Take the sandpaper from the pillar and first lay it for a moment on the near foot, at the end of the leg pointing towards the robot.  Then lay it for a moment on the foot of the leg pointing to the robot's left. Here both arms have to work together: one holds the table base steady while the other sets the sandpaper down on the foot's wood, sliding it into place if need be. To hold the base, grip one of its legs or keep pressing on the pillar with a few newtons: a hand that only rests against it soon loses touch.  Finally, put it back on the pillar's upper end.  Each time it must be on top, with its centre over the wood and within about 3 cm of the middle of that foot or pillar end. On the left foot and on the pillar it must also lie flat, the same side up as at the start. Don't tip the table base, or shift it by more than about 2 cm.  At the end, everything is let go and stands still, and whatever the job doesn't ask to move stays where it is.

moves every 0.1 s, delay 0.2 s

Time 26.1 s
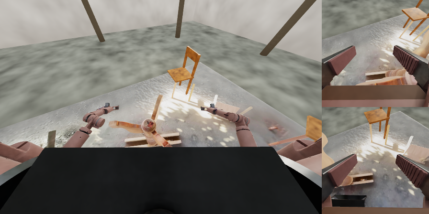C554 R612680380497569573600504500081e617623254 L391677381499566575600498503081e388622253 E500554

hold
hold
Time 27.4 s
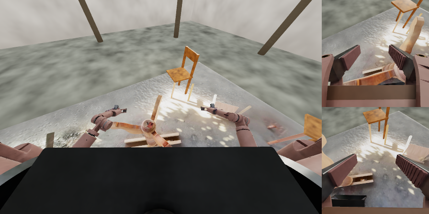C554 R612680381497569573600504500081e617623254 L415679373508571570599500490066e397623250 E500554

L554514483496509501500
L553516483496509501500
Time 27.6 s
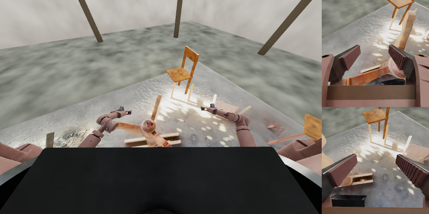C554 R612680381497569573600504500081e617623254 L426682369511573568599500484065e402623249 E500554

L552519483497508501500
L550522484497508501500
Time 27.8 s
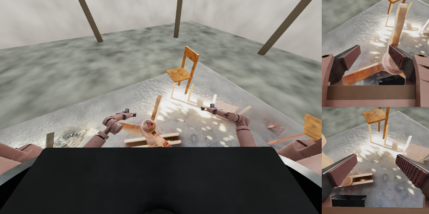C554 R612680381497569573600504500081e617623254 L438686365515575564597501477065e406623249 E500554

L549524484496509501500e506499513
L547528485496509501500e502500519
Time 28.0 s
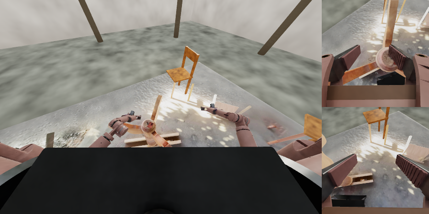C554 R612680381497569573600504500081e617623254 L449690361518577561596501471065e410622250 E500554

L545532487497509502500
L535531490497507501500
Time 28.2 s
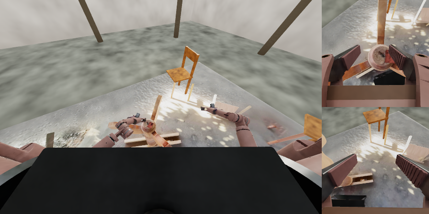C554 R612680381497569573600504500081e617623254 L460696358522579557593500464065e412622252 E500554

R499500500 L526530492497506501500
L516528495499503501500e502497519
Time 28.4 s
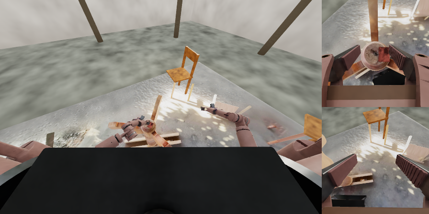C554 R612680381497569573600504500081e617623254 L469704355524581554591500458065e414621256 E500554

L510524498e501497517
L504517500
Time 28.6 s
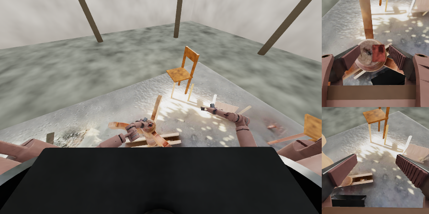C554 R612680381497569573600504500081e617623254 L474710353526582551590500456065e416620260 E500554

L501510500
L500503501
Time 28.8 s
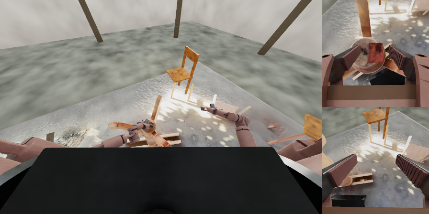C554 R612680381497569573600504500081e617623254 L475715353525582552589500455065e416620263 E500554

hold
hold
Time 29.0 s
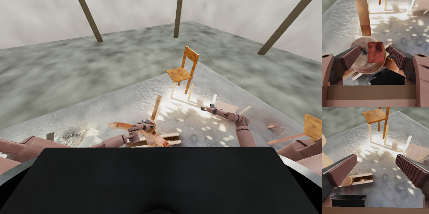C554 R612680381497569573600504500081e617623254 L475717353525582552589501455065e417620264 E500554

hold
hold
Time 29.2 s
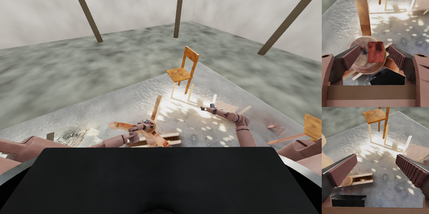C554 R612680381497569573600504500081e617623254 L475717353525582552589501455065e417619265 E500554

L502508500
L504515500
L502513500
L500510500500500500500
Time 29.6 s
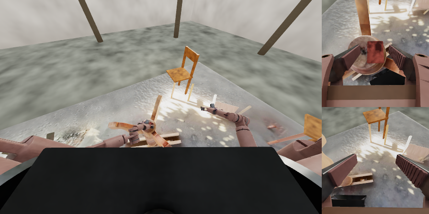C554 R612680381497569573600504500081e617623254 L476719353525582552589501455065e418619266 E500554

L500505500500499500495
L500500501500500500495
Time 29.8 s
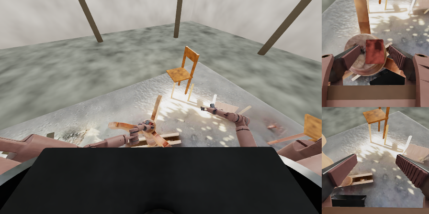C554 R612680381497569573600504500081e617623254 L476722353525582552589501455065e419618268 E500554

L501500500499500500490e496501504
L500500500500500500490e496500504
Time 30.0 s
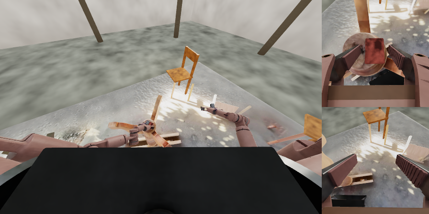C554 R612680381497569573600504500081e617623254 L476723353525582552590500456063e419618269 E500554

L500500501501501500490
L500501500500500500490
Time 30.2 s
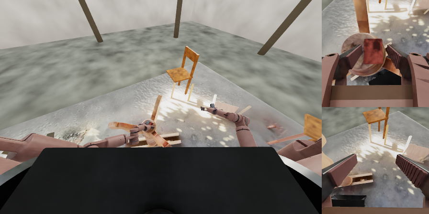C554 R612680381497569573600504500081e617623254 L477722353525582551590500456056e419618270 E500554

L500500500500500500490
L500500499500500500490
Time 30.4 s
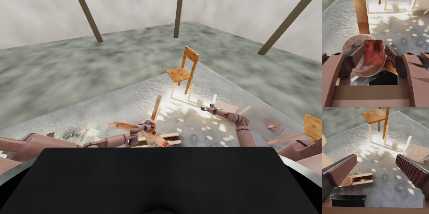C554 R612680381497569573600504500081e617623254 L477722353526582552589500455049e418618270 E500554

L500500500500499500490
L500500500500500500495
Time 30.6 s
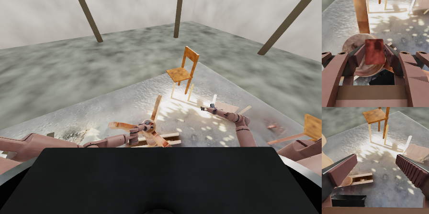C554 R612680381497569573600504500081e617623254 L477722353526582552589500455043e418618270 E500554

L500500500500500500495
L500500500500500500495
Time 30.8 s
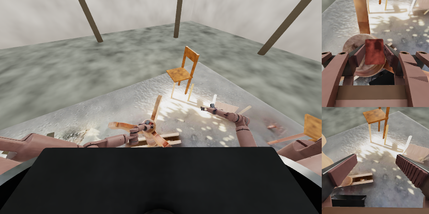C554 R612680381497569573600504500081e617623254 L477722353525582552590500456043e418618270 E500554

L500500500500500500505
hold
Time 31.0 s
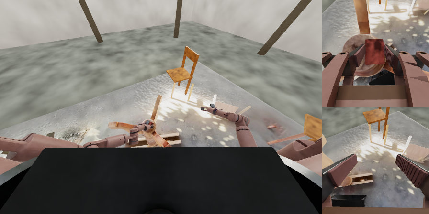C554 R612680381497569573600504500081e617623254 L477722354526582552590500456043e418618270 E500554

hold
L501492499
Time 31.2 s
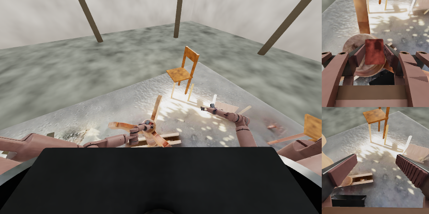C554 R612680381497569573600504500081e617623254 L477722353525582552590500455043e418618270 E500554

L501484499
L506475492499505499500
L509468487499510500500
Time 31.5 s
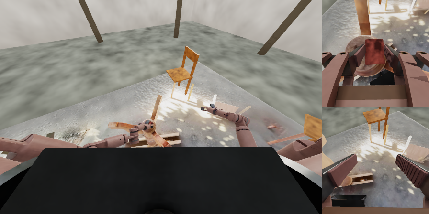C554 R612680381497569573600504500081e617623254 L477720354525582552590501455043e418618268 E500554

L518465475500514499500e472509491
L526463466500519499500e471507495
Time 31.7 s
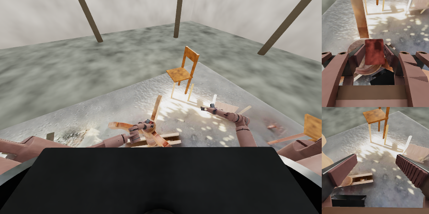C554 R612680381497569573600504500081e617623254 L479713352528582550587501450043e415620264 E500554

L530470459500521500500
L533476456500519500500
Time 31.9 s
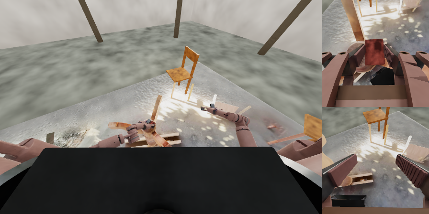C554 R612680381497569573600504500081e617623254 L483705346534582546580500440043e410622262 E500554

L535482454500519500500
L536486454500520499500
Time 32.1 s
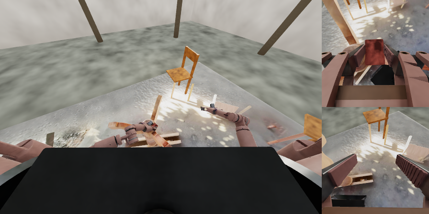C554 R612680381497569573600504500081e617623254 L490699336541582540569500428043e406623261 E500554

L536491453500520500500
L536494453500520500500
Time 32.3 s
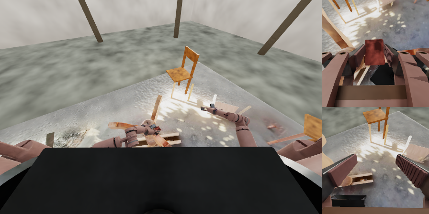C554 R612680381497569573600504500081e617623254 L498695326547582533558500418043e405623261 E500554

L537499453500520499500e517499494
L536503453500519500500e523498490
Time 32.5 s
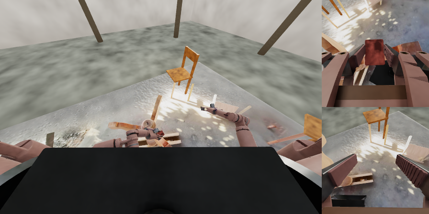C554 R612680381497569573600504500081e617623254 L506694315551582525544500410043e406623262 E500554

L531507458499514500500
L527510466500510500500
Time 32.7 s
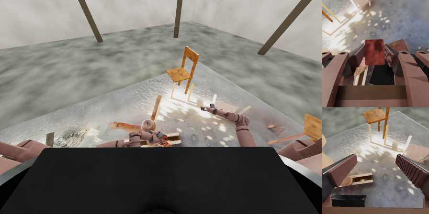C554 R612680381497569573600504500081e617623254 L514694305555582518529501404043e410622261 E500554

L520514475500505500500e520497483
L514516482e518497479
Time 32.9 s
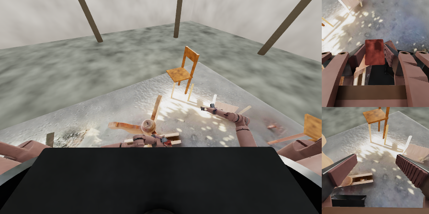C554 R612680381497569573600504500081e617623254 L520696296556582511520500402043e414622260 E500554

L507513489
L502510496
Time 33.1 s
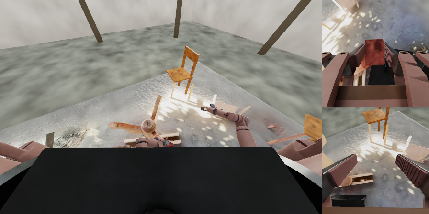C554 R612680381497569573600504500081e617623254 L524699292556582510517501401043e418621257 E500554

L501505499
hold
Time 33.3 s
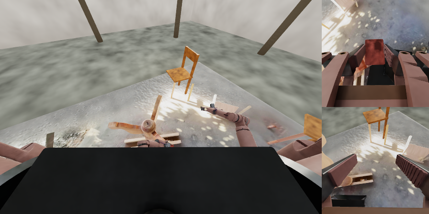C554 R612680381497569573600504500081e617623254 L525702290557582510517500401043e420621255 E500554

hold
hold
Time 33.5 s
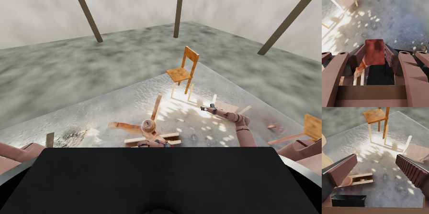C554 R612680381497569573600504500081e617623254 L525703290556582510517500401043e420621255 E500554

L500501501
L501502501
L501502500
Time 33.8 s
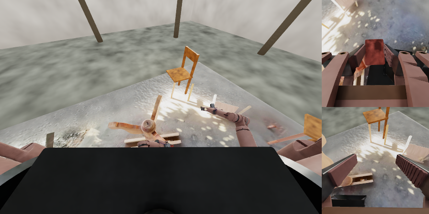C554 R612680381497569573600504500081e617623254 L525703290556582510517500401043e420621255 E500554

L501502500
hold
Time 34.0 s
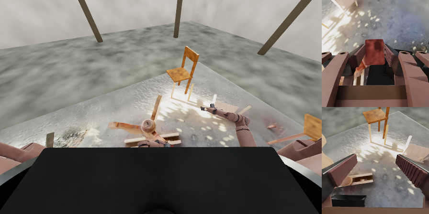C554 R612680381497569573600504500081e617623254 L526703290556582510517500401043e420621255 E500554

L500502501e503499495
L500502501e503499495
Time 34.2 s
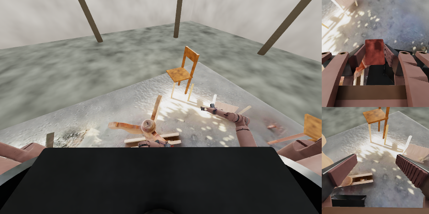C554 R612680381497569573600504500081e617623254 L526704290556582510517500401043e421621255 E500554

L500502499
hold
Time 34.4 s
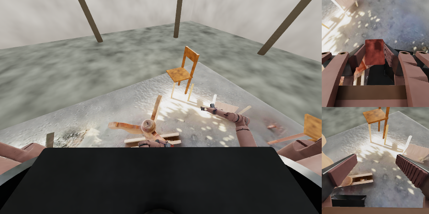C554 R612680381497569573600504500081e617623254 L526704291556582510517500401043e421620255 E500554

L500502500
L500502500
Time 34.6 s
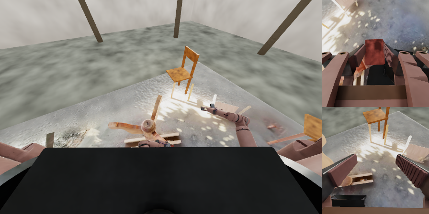C554 R612680381497569573600504500081e617623254 L526704290556582510517500401043e421620254 E500554

L500502500
hold
